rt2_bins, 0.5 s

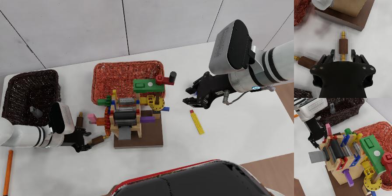R 318 -120 339, 27 46 -85, 86 -51 0, 25. L 350 209 59, 10 -48 -87, -98 -20 0, 39. Camera 112 38 792, 44 -10 -89, -21 -98 0

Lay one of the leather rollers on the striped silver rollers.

0 128 128 128 128 128 128 145 129 125 122 127 129 129 87
